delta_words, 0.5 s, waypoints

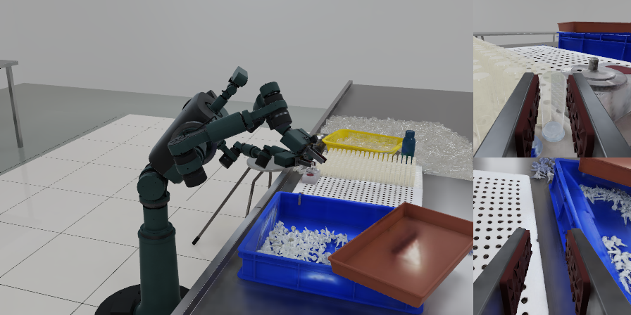R 298 626 1692, 72 49 -50, -48 -18 -86, 19. L 302 744 1960, 56 -5 -82, -83 0 -56, 14. Base. Camera 826, 0 34 94, 100 0 0

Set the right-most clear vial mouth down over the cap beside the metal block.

R right 0 tipaway 0 L right 2 up 1 near 6 tipaway 5 tipleft 3 close 4
